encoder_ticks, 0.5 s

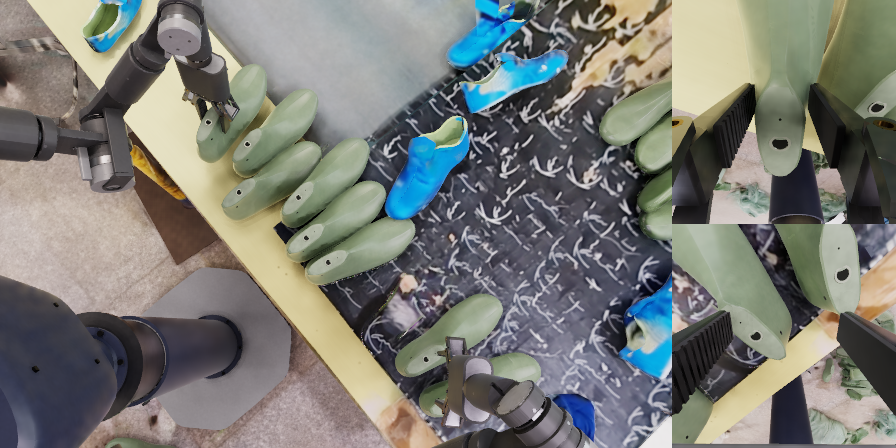R joints -52 69 94 -103 26 145 49, 453 -410 125, -5 3 -100, -71 -70 2, 75. L joints -125 -106 111 -99 -14 143 -62, 443 248 96, -17 -8 -98, 42 -91 0, 40. Camera 366 -218 1060, 13 15 -98, 76 -64 0
1460,2830,3123,873,2341,3701,2610,75,622,845,3312,921,1883,3678,1344,40

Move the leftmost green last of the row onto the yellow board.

1460,2830,3123,873,2341,3701,2610,75,621,854,3312,918,1877,3674,1344,0
